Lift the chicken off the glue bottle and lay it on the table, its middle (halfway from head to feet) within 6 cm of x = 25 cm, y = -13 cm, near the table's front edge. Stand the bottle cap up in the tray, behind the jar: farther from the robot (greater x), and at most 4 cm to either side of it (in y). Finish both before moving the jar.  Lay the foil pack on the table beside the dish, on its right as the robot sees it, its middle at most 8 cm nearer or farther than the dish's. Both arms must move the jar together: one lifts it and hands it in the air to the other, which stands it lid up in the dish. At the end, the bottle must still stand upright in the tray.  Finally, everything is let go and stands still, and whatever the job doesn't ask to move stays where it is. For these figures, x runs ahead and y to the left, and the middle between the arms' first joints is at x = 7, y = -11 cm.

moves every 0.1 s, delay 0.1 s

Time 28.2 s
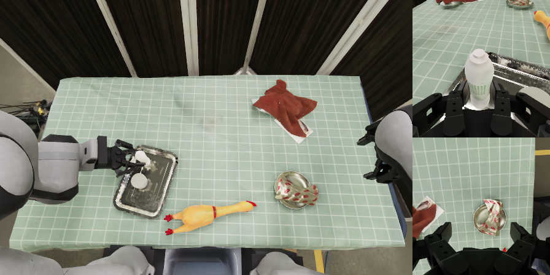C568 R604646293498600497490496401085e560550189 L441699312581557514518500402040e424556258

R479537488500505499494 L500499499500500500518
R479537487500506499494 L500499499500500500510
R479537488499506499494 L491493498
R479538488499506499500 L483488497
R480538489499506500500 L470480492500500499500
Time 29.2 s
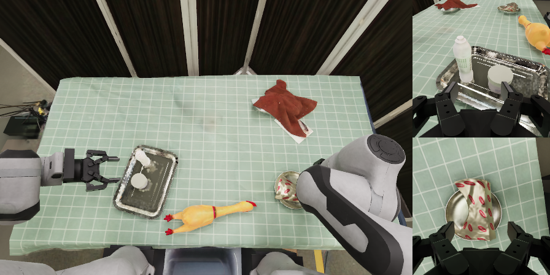C568 R583685281498600493470492405077e560548197 L423692297583553515518500402063e418554251

R500513501 L506517479501501497505
R500504500 L516516493500500498505
R500497500 L513509503
L505503503
L497499500
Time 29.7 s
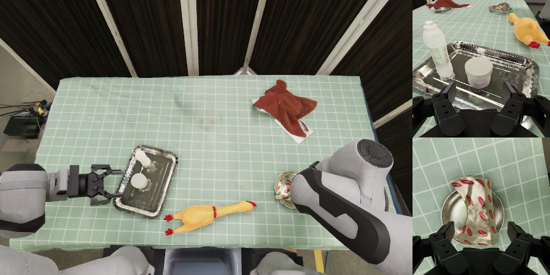C568 R582690281497600493468492406077e561547204 L426699289585550514517499401068e415557256

L498499500
hold
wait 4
R501513500
R501526500
R501538499
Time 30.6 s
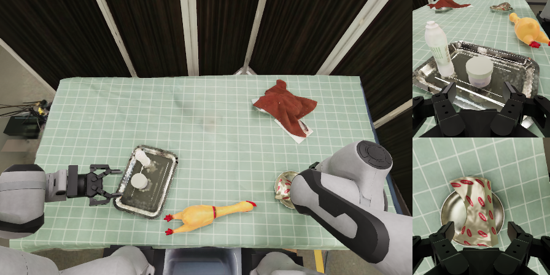C568 R583693280497600493468493406077e562547207 L426698289585550515517500402068e415557256

R500537500
R499527501
R499520501
R499509502
R500504501
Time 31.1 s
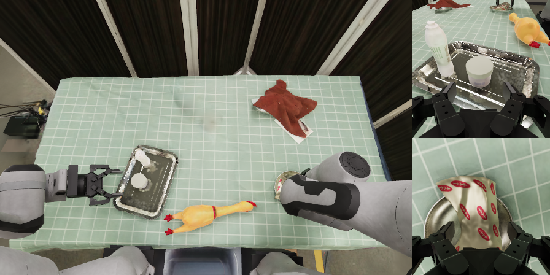C568 R583708280497600493468493406077e566548229 L426698289585550515517500402068e415557256

R500500501500500500460
R500501501500500500460
R499501501500500500460
R499501500500500500460
R499501500500500500460
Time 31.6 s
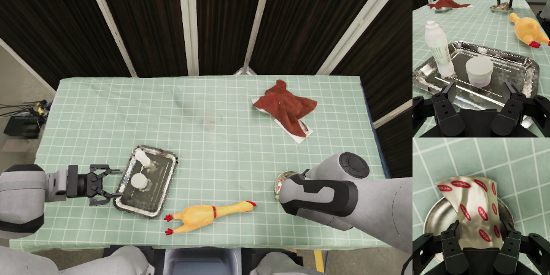C568 R583708280497600494468493405056e566548231 L426698289585550515517500402068e415557256

R499501500500500500460
R499501500499500500460
R500490500499500500460
R500479500
R514470501500497500490
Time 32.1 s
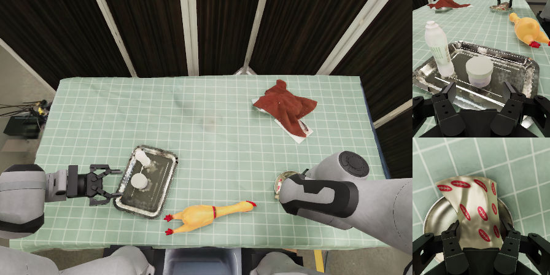C568 R582706280497600493468492406055e566548229 L426698289585550515517500402068e415557256

R527471500500493500490
R546484501500490500490
R554494504500488499490
R559500504499488499490
R558501504499488500490
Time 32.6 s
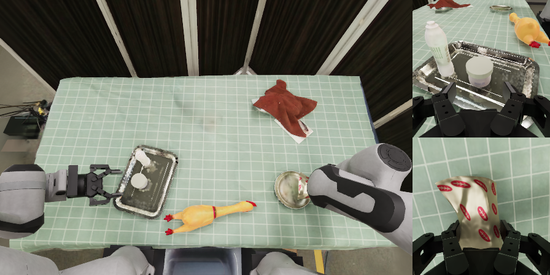C568 R601697281498600493484493402055e567547219 L426698289585550515517500402068e415557256

R550501505500490500490
R543502503500492500490
R526509503500493500490
R516514502500494500490
R506511501
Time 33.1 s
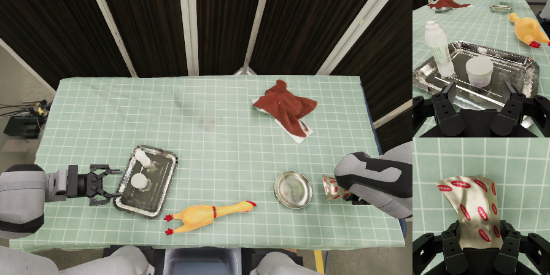C568 R622700283500600492501492400055e573549231 L426698289585550515517500402068e415557256

R502503501
R500496502
R500497500
hold
hold
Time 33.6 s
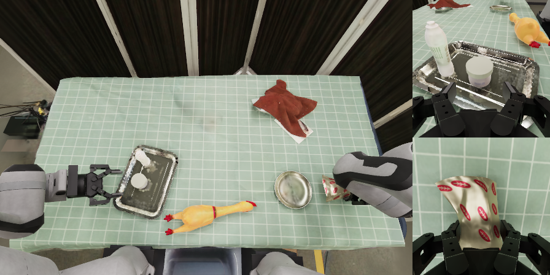C568 R623702283500600493502493400055e574550235 L426698289585550515517500402068e415557256

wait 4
R500507500
R500514500
R500520501
R501519501
R501511502
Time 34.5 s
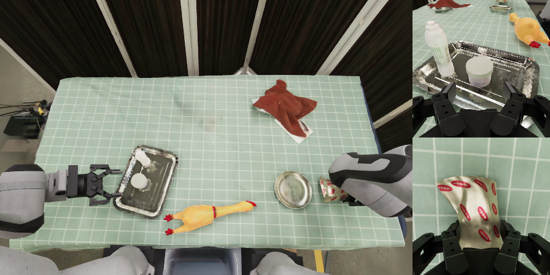C568 R623707283500600492502492400055e576552240 L426698289585550515517500402068e415557256

R501507501
R501503501
R501502500
hold
hold
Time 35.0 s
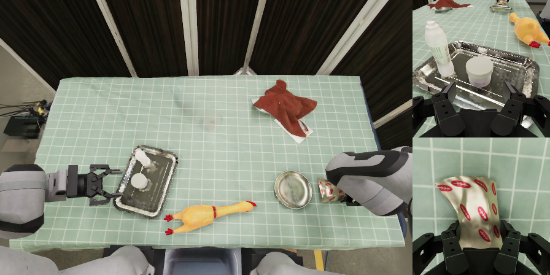C568 R623709283500600492502492400055e577553243 L426698289585550515517500402068e415557256

hold
R500500501500500500518 L509506504500507500500
R500500500500500500518 L517513507500515500500
R500500500500500500518 L524518509500514500500
R500500500500500500512 L524518506500508500500
R500491501 L520513500
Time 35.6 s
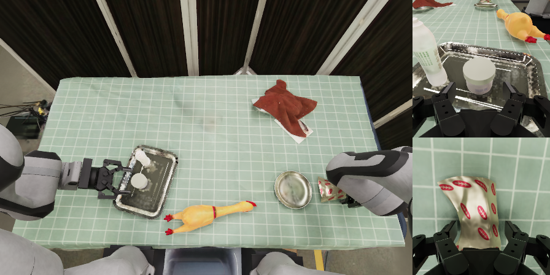C568 R623709283500600493502492400071e576553242 L433704292586550500500499400068e417561264

R500482501 L518511500
R499471501 L510507501
R499469500 L504503501
R499474500 L499500501501499500460
R500480500 L500500501501499500460
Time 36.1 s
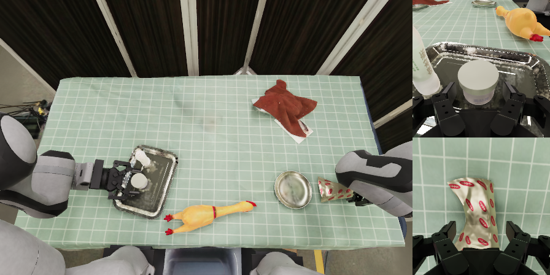C568 R624698284500600493503493400073e574549232 L439707291586551499499499400066e418563267

R500491500 L501500501500499500460
R500497499 L501500500500499500460
L501500500500500500460
L501500500500500500460
L500500500500500500460
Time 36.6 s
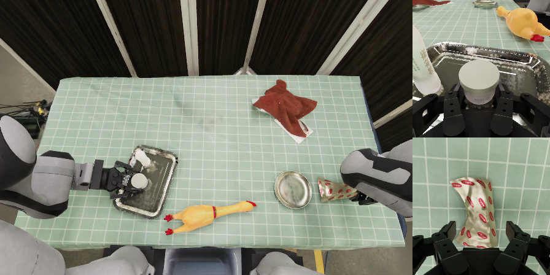C568 R623694284500600493503493400073e572548227 L439707292586550500500500400044e418563267

L500500500500500500460
hold
hold
hold
R486496502500501502500 L500489498
R473491505501501504500 L500477497
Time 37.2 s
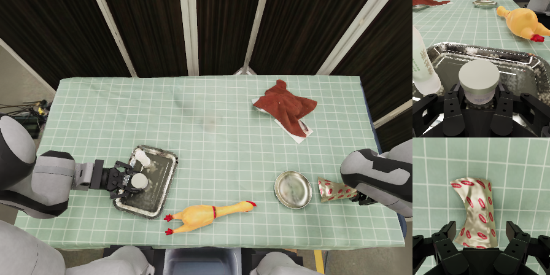C568 R623694284500600492502492400073e572548225 L439707292586550500500500400044e419561265

R455485509501500507500 L499460494
R449483509501500508500 L499453492
R444483509501501508500 L513451493
R442482510501501508500 L527452496
R441481510501500509500 L547471503
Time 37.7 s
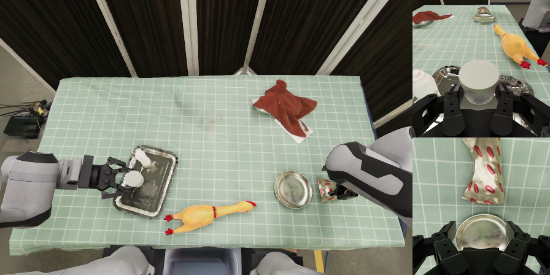C568 R599687288488599494502494400073e567546213 L442686290586550500500500400044e423550244

R441480511501501509500 L556490508
R441481511501501509500 L563503512
R441482510501500509500 L562502513
R441482510501501509500 L559498514
R442481510501501508500 L559499513
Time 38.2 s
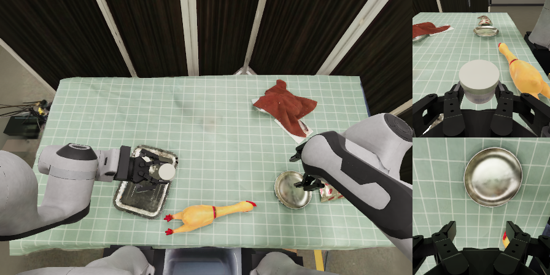C568 R568677294473596496502496400073e565547202 L472681294586551499499500400044e431547233

R440481510501500508500 L560499513
R441481510501501509500 L559500514
R442481510501501509500 L553500513
R443481510502500509500 L547501511
R447483509501500508500 L535500509
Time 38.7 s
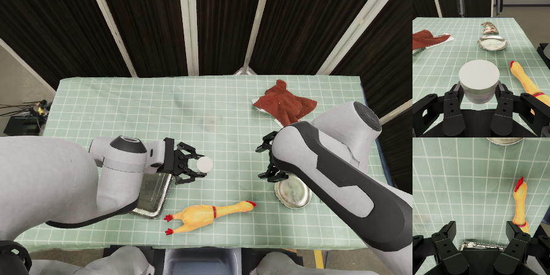C568 R538668299459591498502499400073e567548199 L501680300586551499499500400044e439548237

R454485509501501507500 L528500507
R466489507500501505500 L514500505
R472491506501500504500 L505500503
R486496503
R495499502
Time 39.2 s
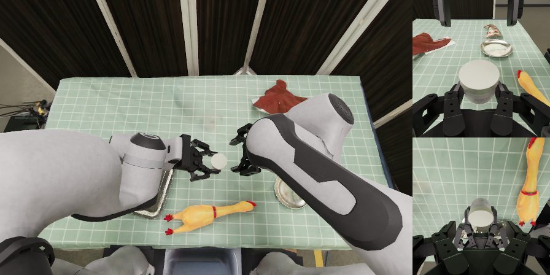C568 R518661302450587500501500400073e568548201 L510680302586551500500500400044e442549240

hold
hold
hold
hold
R494509500
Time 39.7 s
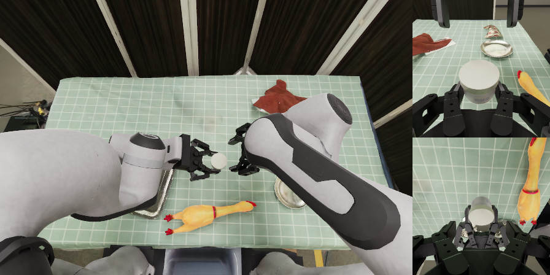C568 R518661302450587500501500400073e567547202 L510680302586551500500500400044e442549240

R488518499
R484526499
R484525500
R488518501
R490514501
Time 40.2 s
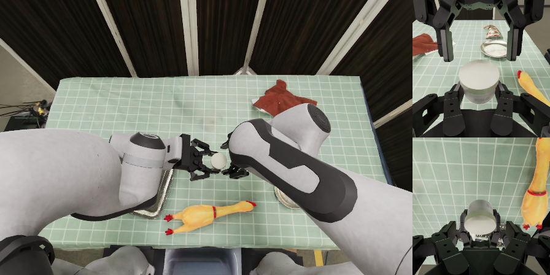C568 R512671301450587499501500400073e565546210 L510680302586551500500500400044e442549240

R494506501
R498502501
R499499500500500500460
R499499500500500500460
R499499500500500500460
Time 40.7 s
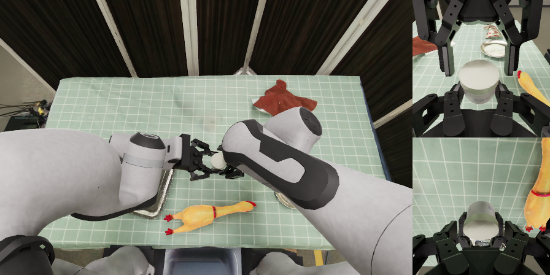C568 R511674302450587500501500400065e563546214 L510680302586551500500500400044e442549240

R499499500500500500460
R500500499500500500460
R500500499500500500460
R500500499500500500460
R500500500500500500460 L500499499500500500524
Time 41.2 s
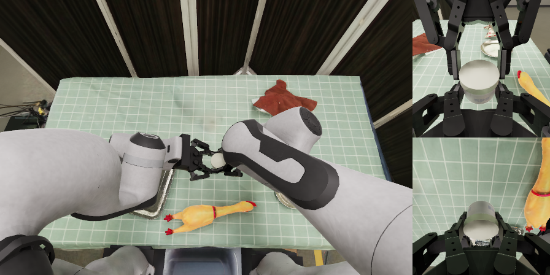C568 R510674302450587500501500400049e563546214 L510680302586551499500500400044e442549240

L500499500500500500524
L499499500500500500524
L499500500500500500517
L489494499500500500508
L479489499
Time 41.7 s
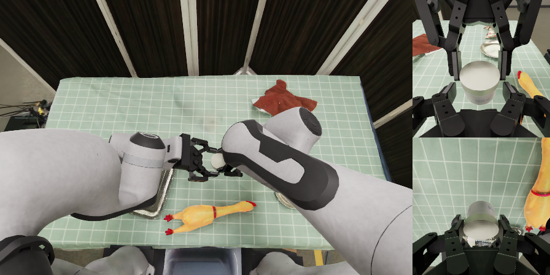C568 R510674302450587500501500400049e563546213 L510680302586550499499500400067e442549239

R510501497 L465480499
R521502495 L460477499500500501500
R536504491 L454473498500500503500
R542504489 L451471497500500505500
R551505486 L448471495499500505500
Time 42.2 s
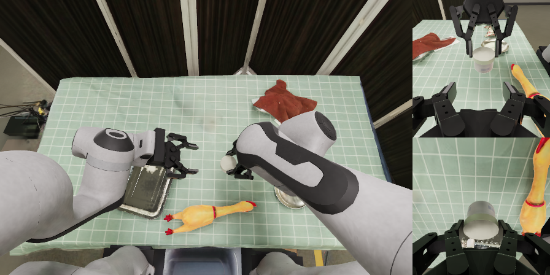C568 R521675299450587500501500400049e565546210 L491669302585553500500500400067e435546224

R555505485 L448472495499500505500
R559505485 L448473495500501505500
R559506485 L449473495500501506500
R559506485 L455475495499500505500
R558506484 L461478496499500504500
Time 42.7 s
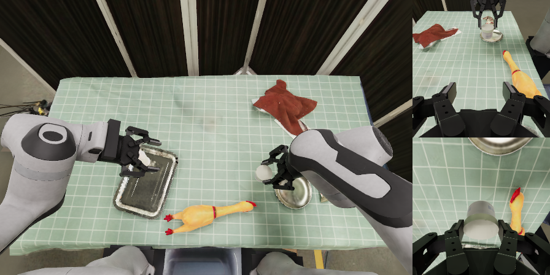C568 R550678292450587500501501400049e569547203 L464654300579561500500500400067e432548203

R558509485 L471485497500501503500
R558512486 L476488498
R547520489 L489494499
R535525492 L497498499
R516528496
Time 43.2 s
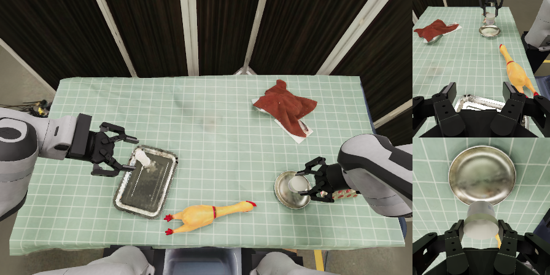C568 R578685285450586500501500400049e570547209 L452648299577564500500500400067e433549198

R505527501
R498515503
R500505502
R502498501
hold
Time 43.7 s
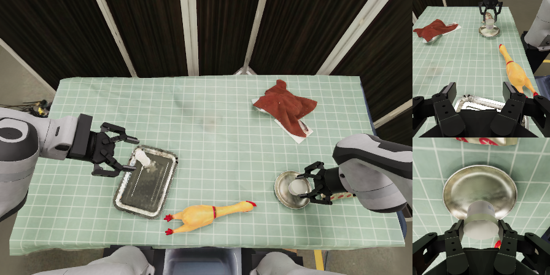C568 R581694284450587500501500400049e571547222 L452648299577564500500500400067e433549198

hold
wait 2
R501506501
R502513502
R501517503
R500516503
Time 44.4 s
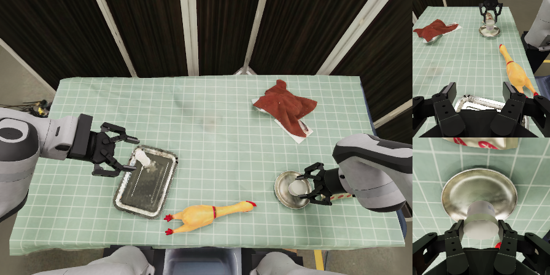C568 R581697284450586499501500400049e571548226 L452648299577564500500500400067e433549198

R500509503
R500506502
R500502502
hold
hold
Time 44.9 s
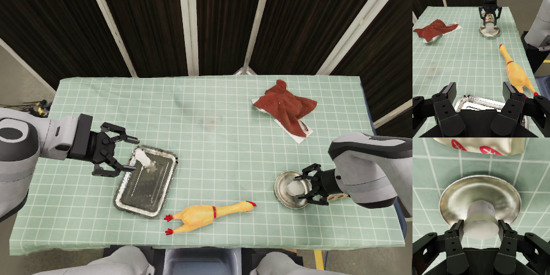C568 R581701285450586499502500400049e570549233 L452648299577564500500500400067e433549198

hold
R500500501500501500524
R500500501500501500524
R500499500500500500524
R500499500500500500518
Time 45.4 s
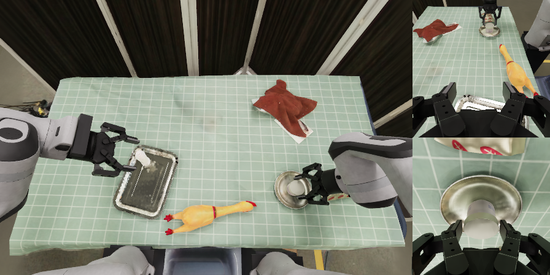C568 R581700285450586500501500400060e570549232 L452648299577564500500500400067e433549198

R505491500500500500513
R510483500500500500505
R516471499500500500508
R519466498
R519466498499500500506
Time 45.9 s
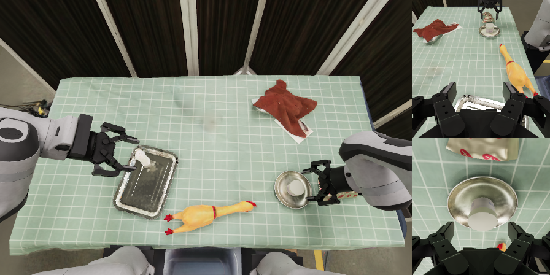C568 R587691285450587500501501400081e571547222 L452648299577564500500500400067e433549198

R518469498
R514476498
R511480498
R506490498
R502497498
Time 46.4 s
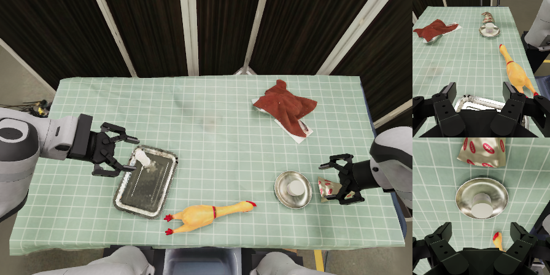C568 R593679285450587500501500400085e572547211 L452648299577564500500500400067e433549198

R500501498
R500501499
hold
hold
hold
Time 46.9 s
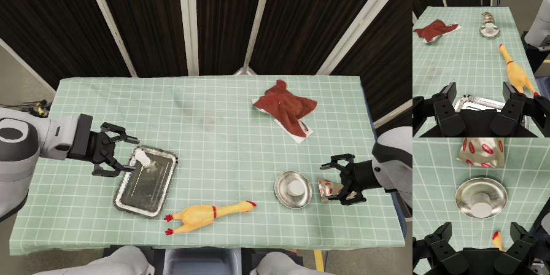C568 R593679285450587500501500400085e571547210 L452648299577564500500500400067e433549198

hold
hold
hold
hold
hold
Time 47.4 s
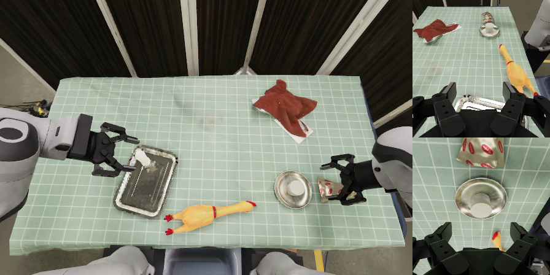C568 R594679285450587499501500400085e572547210 L452648299577564500500500400067e433549198

hold
hold
hold
hold
hold
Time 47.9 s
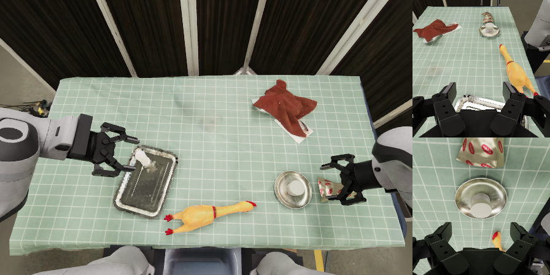C568 R594679285450587499501500400085e572547210 L452648299577564500500500400067e433549198

done
